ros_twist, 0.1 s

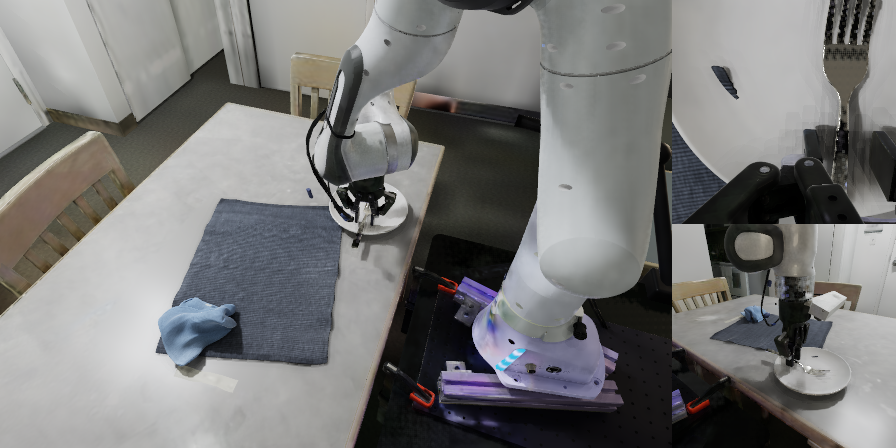R 346 -225 31, -1 0 -100, -100 -6 1, 34. Camera 172 454 741, 24 -65 -72, -94 -34 0

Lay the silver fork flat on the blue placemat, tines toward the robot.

twist: {linear: {x: 0.002, y: 0.004, z: 0.001}, angular: {x: 0.00, y: 0.00, z: 0.00}}
gripper: {position: 0.000}
